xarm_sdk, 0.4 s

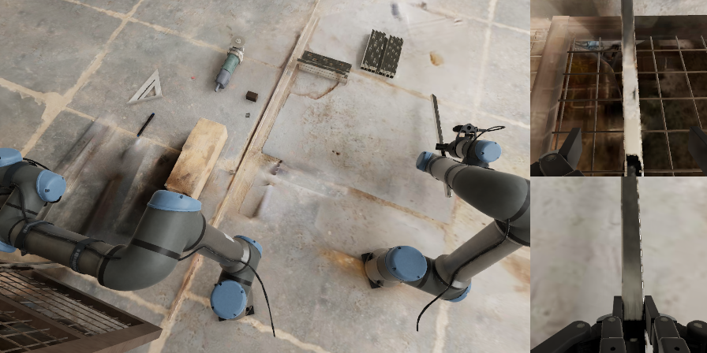R 446 -712 78, 48 -15 -86, -29 -96 0, 20. L 264 910 349, -61 38 -70, -53 -84 1, 88. Camera -8 183 1269, 36 -7 -93, -19 -98 0
right.set_servo_cartesian([446.0, -711.7, 78.0, 179.9, -30.4, -17.0])
right.set_gripper_position(196)
left.set_servo_cartesian([264.0, 910.1, 349.1, 179.4, 45.5, -32.7])
left.set_gripper_position(850)

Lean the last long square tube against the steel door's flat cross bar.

right.set_servo_cartesian([446.4, -712.1, 85.0, 179.8, -30.6, -17.0])
right.set_gripper_position(5)
left.set_servo_cartesian([264.4, 909.9, 349.1, 179.4, 45.5, -32.7])
